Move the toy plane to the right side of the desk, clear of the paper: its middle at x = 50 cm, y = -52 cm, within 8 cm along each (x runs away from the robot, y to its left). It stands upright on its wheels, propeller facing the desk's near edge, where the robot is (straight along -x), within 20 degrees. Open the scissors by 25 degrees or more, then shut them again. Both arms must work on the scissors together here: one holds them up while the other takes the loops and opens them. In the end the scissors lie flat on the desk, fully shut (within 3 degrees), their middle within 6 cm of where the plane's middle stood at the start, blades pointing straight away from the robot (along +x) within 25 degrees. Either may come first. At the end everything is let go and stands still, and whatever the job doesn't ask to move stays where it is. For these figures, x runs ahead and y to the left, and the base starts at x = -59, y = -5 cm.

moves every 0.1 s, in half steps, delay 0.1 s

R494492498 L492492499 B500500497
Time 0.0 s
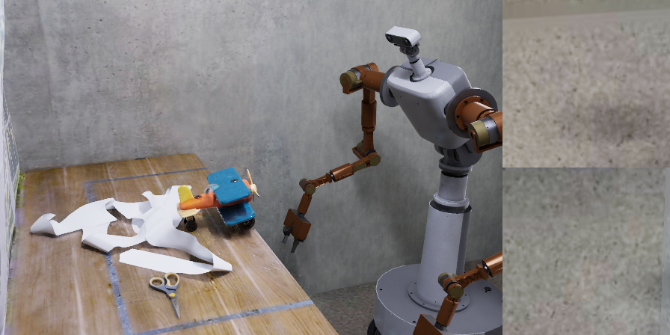C520 R546807824468594490466498594084e643711863 L640810619471595489471502596084e734703647 E500535

R484480490496500505500 L486482491500496500500
R475468487495500509500 L473468491500492500500
R468458483496500511500 L461456491497490501500
R458442480496500513500 L444440490497488501500e475512485
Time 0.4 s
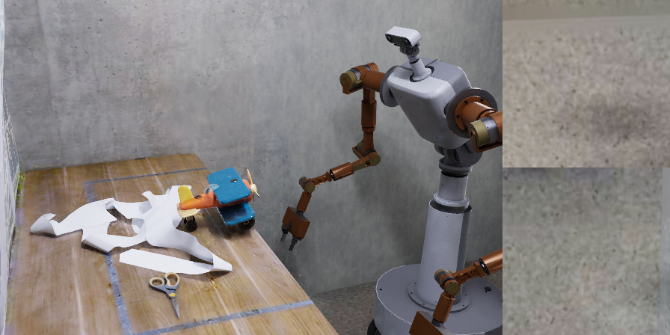C520 R542802823464592489466498594084e643711863 L635805619472595488467502594084e731705648 E500535

R453432478493500515500 L434430488499486502500e465516478
R445422475492502518500 L422420486499484502500
R438412473491502520500 L413410488499480502500
R438412472491500520500 L412408487499480502500
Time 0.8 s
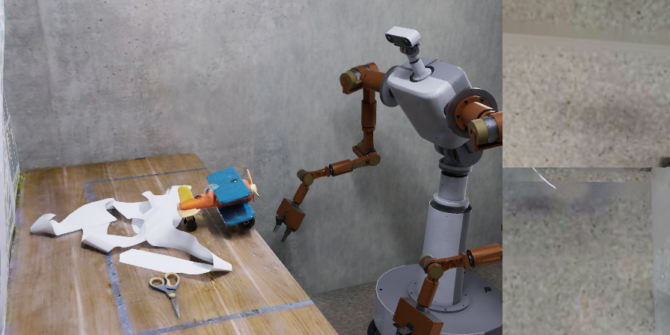C520 R531787819453587485467498594084e643711863 L620788617473595484455502589084e721709647 E500535

R438412472490500522500 L409406488499480504500e413526481
R438410471490500522500 L407406488499480504500e408524473
R438410471491500520500 L410406486499482502500
R438408472491500520500 L407404488499480502500
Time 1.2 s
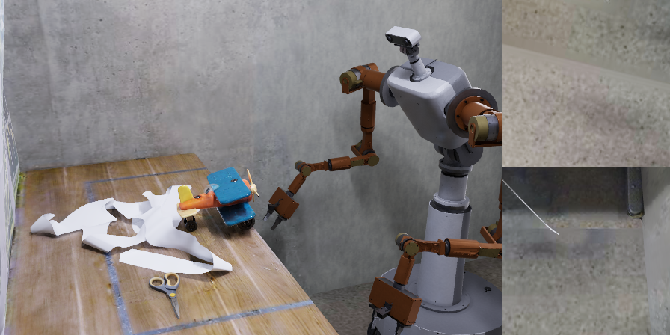C520 R521772815442579481467498594084e641711862 L603772617474595481443501582084e704714646 E500535

R438408472489500521500 L407404487499480504500
R438408472489500521500 L409404488499480504500e378502480
R439408473491502520500 L412404491499478502500e375494477
R443404474491502520500 L419400496499476502500
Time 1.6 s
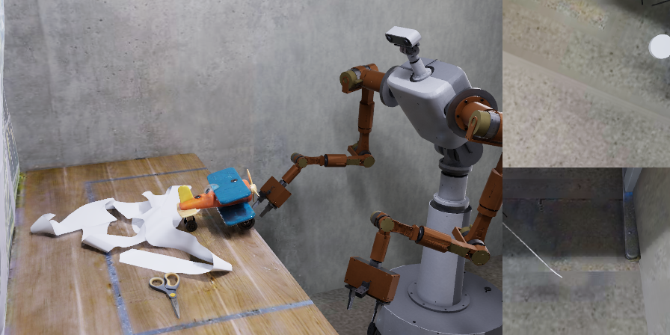C520 R506752810430567477468499595084e635713861 L582749616476594477430500571084e675715646 E500535

R445404475491500520500 L427396503499474502500
R451402477492500518500 L437392512499470502500
R454398480492500518500 L443390519499466502500
R462396483492500516500 L451386526501464503500e380452510
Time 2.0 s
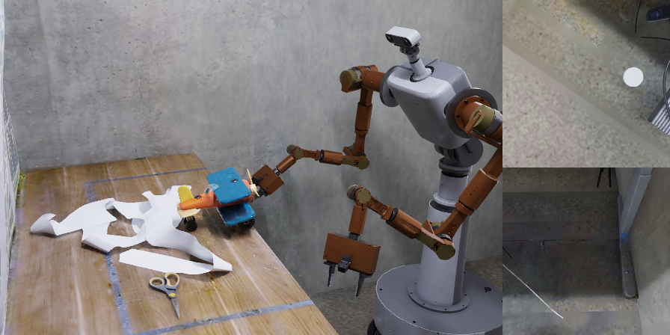C520 R497735807422557474468499595084e629714858 L570730617481594472417500556084e652710648 E500535

R465394484494500517500 L458382530502462501500e383444509
R467392485494498517500 L464380532500460500500
R469392485492498516500 L464380536502458501500
R471392486492500516500 L466382537502458501500
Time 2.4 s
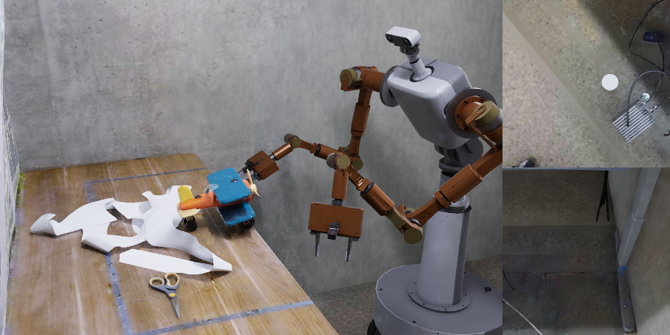C520 R489712804416546472468499595084e620715856 L561703625492594468403500525084e625696653 E500535

R471392486493500515500 L466380537502460501500e399412517
R471390486493500515500 L462386538502460501500e406406515
R482432492496500511500e466500488 L476436519500478500500e449444521
R496476494e488500498 L490482503e487482521
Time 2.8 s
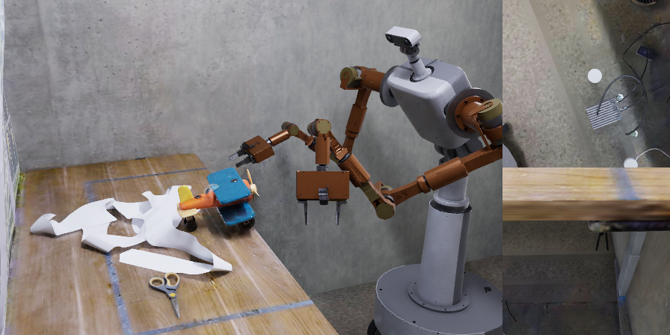C520 R484694802412537471468500595084e612715853 L555683633499595468400499501084e609682658 E500535

R502494494e498500499 L501502496e502500518
R501494496e496500499 L502502494e502500518
R488452492496498507500 L485458514502482501500
R488452492496498505500e472498488 L484458516502482501500e470458519
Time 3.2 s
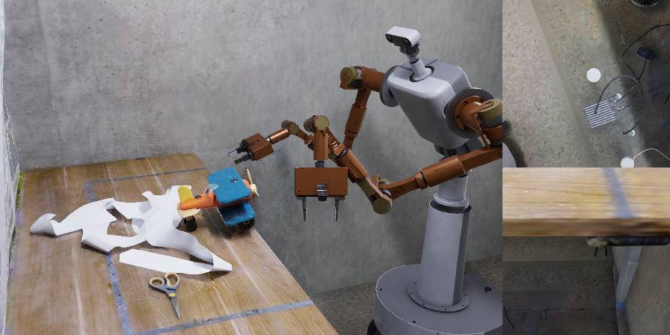C520 R482691802411536470468500595084e610715852 L554680634502595469400500494084e606678663 E500535

R496476494e488500492 L492480506e489480520
R501494496e501500498 Le501496522
R489452494497500508500 L477464518502484501500
R489452494497500508500e475498492 L477464518502484501500e473454529
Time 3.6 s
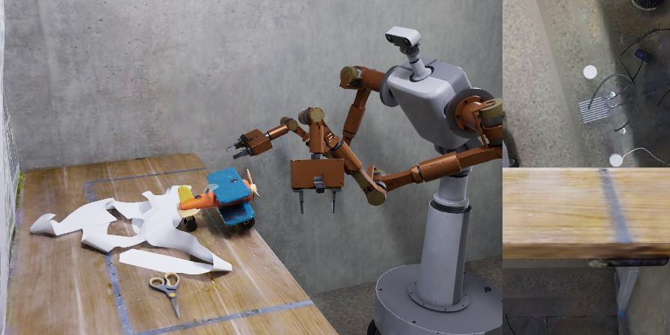C520 R481686802411534470468500595084e606715851 L552676636503595469401500489084e603673667 E500535

R495476496e488498498 L492482506e490478524
Re500500500 Le501496522
R489454494496500507500 L478466520501484498500
R490454492496500507500e472496490 L478466520501484498500e477450524
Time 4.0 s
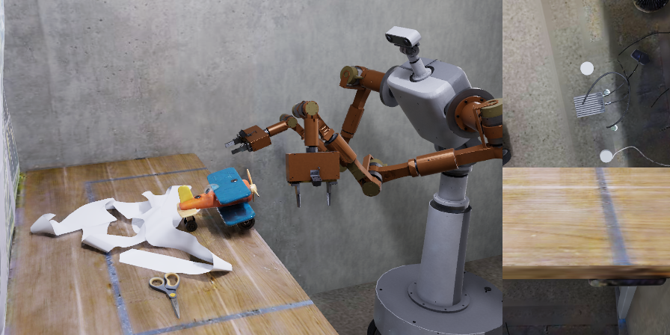C520 R479680801410531470468500595084e601714850 L549671639506595470402500479084e599664672 E500535

R484434492497498509500 L461454529502482501500
R475410492496498513500 L443446544504472501500
R474400489495500515500 L432438551503474503500
R478410490496500513500 L435448548504476501500
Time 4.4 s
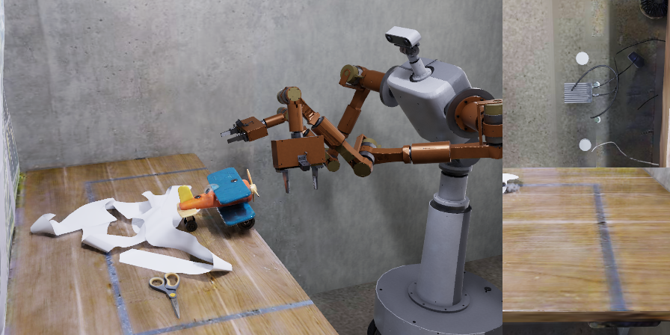C520 R475664800408522469468500595084e592712847 L538659647510596473408499462084e592648676 E500535

R482426492496500511500 L447460539504482501500
R485438493497500509500 L456466531504486501500
R489456494498500506500 L470478521502490501500e484452484
R493468496499498504500 L480484514502494501500e489470482
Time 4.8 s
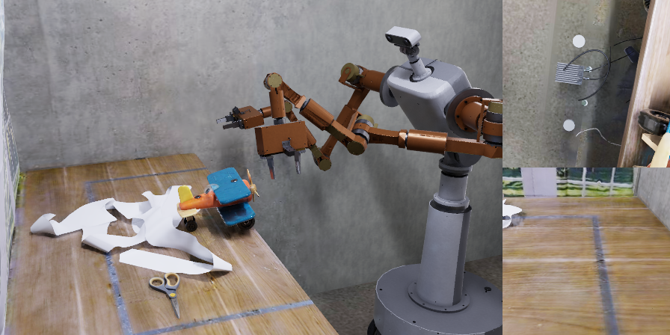C520 R471652799406516469468500595084e584710844 L528653656512597477413500452084e588633677 E500535

R499482496 L490494503
R501492496
R501496498
R503496499
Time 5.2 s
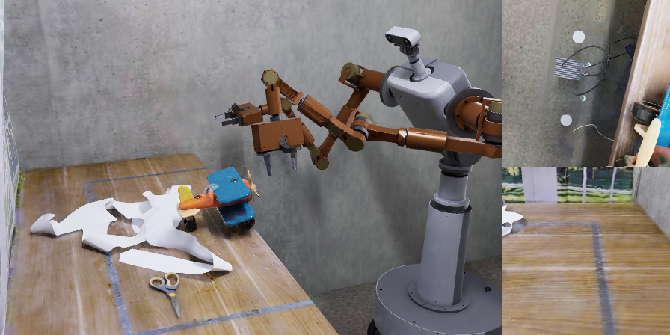C520 R471650799406515468468500595084e582709843 L527653656513597478414500450084e587630675 E500535

R503494497
R501494496
hold
B505502500
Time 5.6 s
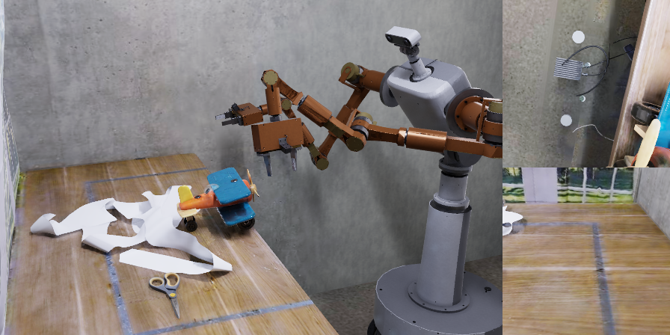C520 R471650799406515468468500595084e581709843 L527653656513597478413500450084e586630675 E500535

B509505500
B513507500
B516509500
B517509500
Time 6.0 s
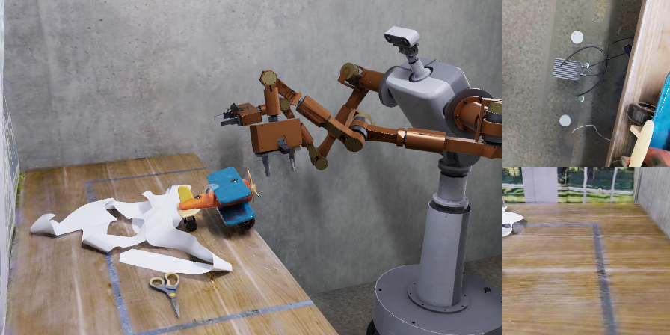C520 R469650797406515468468500595084e580709842 L526653655513597478413500450084e585630674 E500535

B517509500
B517509500
B517509500
B517509500
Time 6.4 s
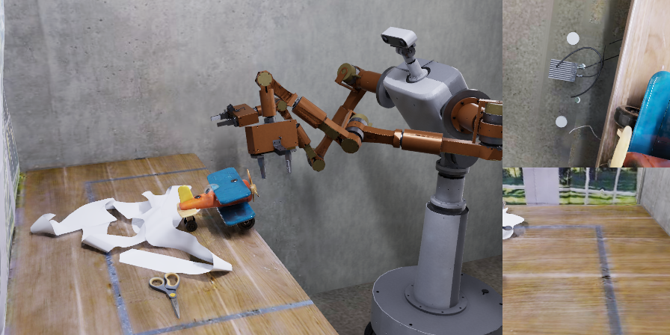C520 R465650793406515468468500595084e576709838 L522653651513597478413500450084e581630670 E500535

B517509500
B517509501
B517509501
B517509500
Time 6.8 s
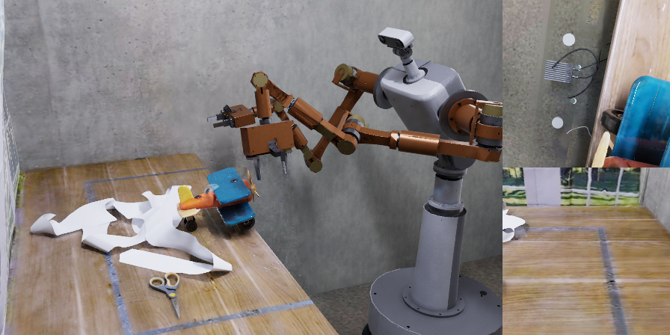C520 R462650790406515468468500595084e573709834 L518653647513597478413500450084e578630666 E500535

B517509500
B517509500
B517509500
B517509500
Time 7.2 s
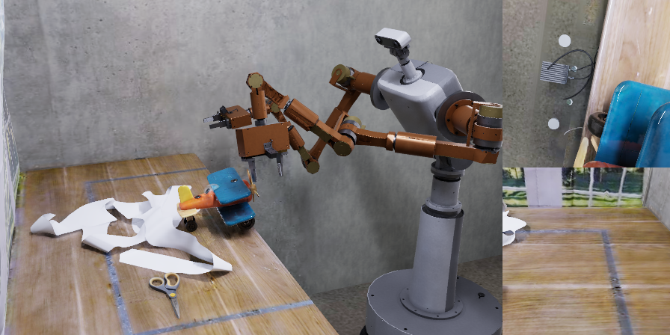C520 R458650786406515468468500595084e569709831 L515653644513597478413500450084e574630663 E500535

B517509500
B517509501
B517509500
B517509500
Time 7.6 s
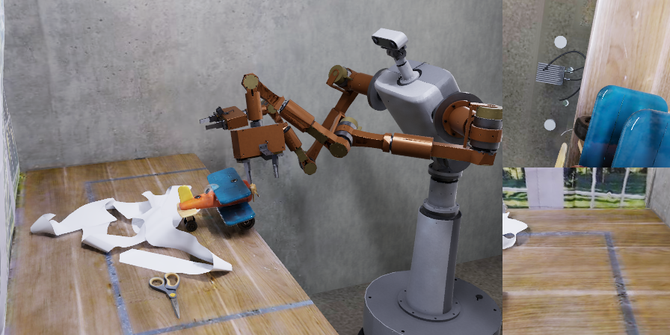C520 R455650783406515468468500595084e566709827 L511653640513597478413500450084e571630659 E500535

B517509500
B517509501
B517509500
B517509500
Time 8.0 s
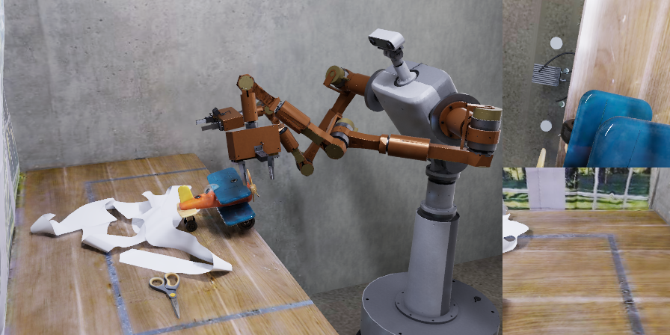C520 R451650779406515468468500595084e562709824 L508653637513597478413500450084e567630656 E500535

B517509500
B517509500
B516509500
B516509501
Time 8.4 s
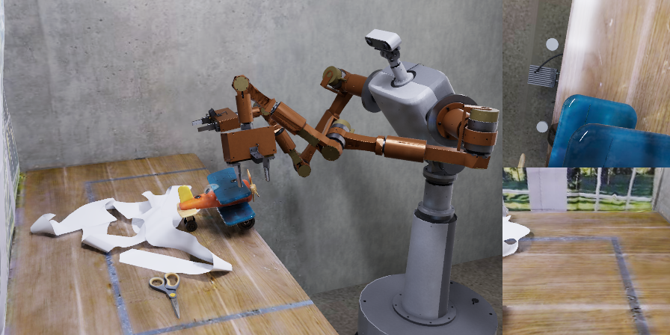C520 R448650776406515468468500595084e559709821 L505653634513597478413500450084e564630653 E500535

B516509500
B517509500
B517509500
B517509500
